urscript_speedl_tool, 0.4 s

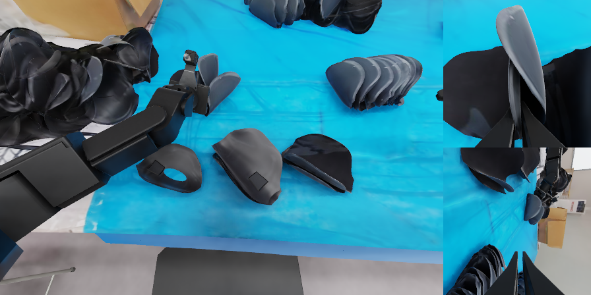R 423 270 272, -88 45 17, -43 -89 13, 6. L -62 409 418, 25 58 78, 96 -1 -30, 5. Base. Camera 451, 0 86 50, 100 0 0

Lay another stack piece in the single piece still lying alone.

speedl(in_tool([0.000, 0.000, 0.000, 0.00, 0.00, 0.00]), a=5) # right
rq_move(239) # right
speedl(in_tool([-0.012, -0.036, -0.005, 0.03, -0.04, -0.01]), a=5) # left
rq_move(255) # left
set_base([0.000, 0.000, 0.000])
